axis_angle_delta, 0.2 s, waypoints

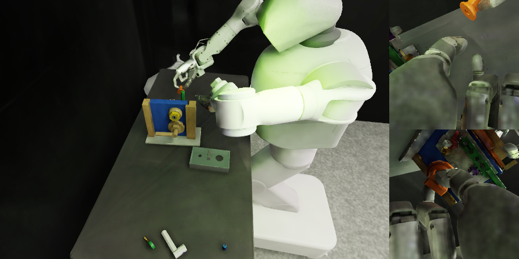R 483 -228 144, 8 73 -68, -99 10 -2, 9, tips -46 -82 194, -45 -99 194, -29 -73 101, -9 -76 96, 11 -84 87. L 393 -138 153, 73 -67 -10, -47 -40 -78, 18, tips -43 82 193, -43 109 193, -23 80 98, -2 81 92, 15 86 84. Camera 364 727 826, 4 -70 -72, -100 -5 0

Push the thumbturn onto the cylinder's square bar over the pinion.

right position: 0.0 1.2 0.2; rotation: 0.97 0.12 -0.19 2.6; gripper: 0.0; thumb: 0.0 0.0 0.0; index: 0.0 0.0 0.0
left position: 0.0 0.0 0.0; gripper: 2.0; thumb: 0.0 0.1 0.0; index: 0.0 0.0 0.0; middle: 0.0 0.0 0.0
